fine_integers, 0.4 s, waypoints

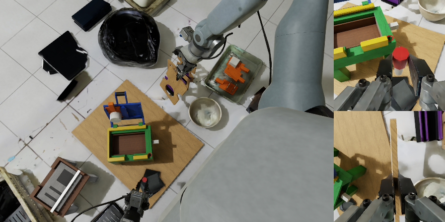R 389 -323 286, 15 29 -94, -20 -93 -32, 6. L 202 96 258, 38 -72 -58, -88 -47 0, 19. Camera 123 51 1200, 21 -23 -95, -75 -67 0
38862,-32269,28562,-28051,3199,-1634,602,20204,9566,25781,20863,-12486,10796,1897

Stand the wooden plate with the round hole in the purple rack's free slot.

46804,-36963,24371,-31199,1852,-71,0,20198,9563,25779,20863,-12485,10804,0
